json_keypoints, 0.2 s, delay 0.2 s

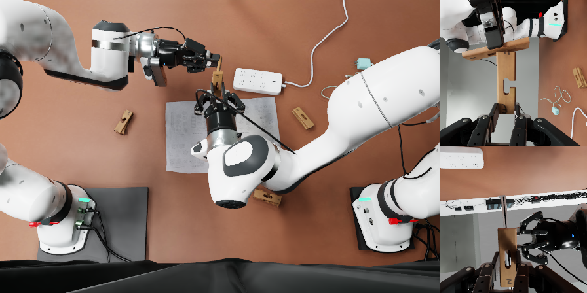R 278 24 331, 97 7 -23, -6 100 7, 27. L 377 29 314, -18 -98 0, -2 0 -100, 27. Camera -165 29 1102, 33 -1 -94, -1 -100 1
{"right": {"points": [161.3, 15.9, 358.9, 279.1, 1.0, 329.7, 276.5, 47.9, 333.2]}, "left": {"points": [398.0, 147.0, 314.1, 376.0, 29.1, 290.7, 377.2, 28.8, 337.5]}}

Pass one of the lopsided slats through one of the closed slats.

{"right": {"points": [163.3, 20.0, 356.1, 280.0, 19.1, 326.5, 278.8, 39.2, 328.0]}, "left": {"points": [397.9, 146.9, 313.8, 376.1, 28.9, 303.7, 376.6, 28.8, 324.1]}}
